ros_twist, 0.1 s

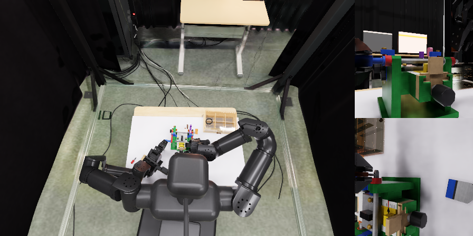R 351 -64 154, 50 -1 -86, 3 100 0, 6. L 363 122 116, 85 -52 0, 0 0 -100, 18. Camera -88 36 1337, 46 1 -89, 3 -100 1

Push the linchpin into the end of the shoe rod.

right_twist: {linear: {x: 0.005, y: -0.001, z: -0.017}, angular: {x: 0.00, y: 0.00, z: 0.00}}
right_gripper: {position: 0.000}
left_twist: {linear: {x: 0.000, y: 0.000, z: 0.000}, angular: {x: 0.00, y: 0.00, z: 0.00}}
left_gripper: {position: 0.000}
